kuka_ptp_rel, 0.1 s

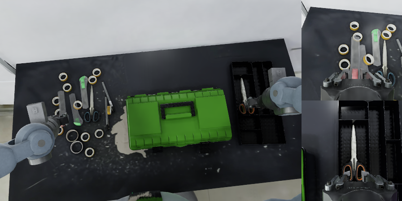R joints -104 -42 22 105 139 -18 9, 383 -438 53, 16 -1 -99, -10 -100 0, 27. L joints 130 20 -68 -126 -126 5 -50, 417 293 77, 47 5 -88, 10 -99 0, 28. Camera 145 -18 1014, 30 -3 -95, -11 -99 0

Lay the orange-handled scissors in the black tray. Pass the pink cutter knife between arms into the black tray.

R: PTP_REL {A1 1.12, A2 -0.24, A3 -0.45, A4 0.40, A5 0.23, A6 -0.37, A7 0.02}
R: GRIP(46.5)
L: GRIP(0.0)
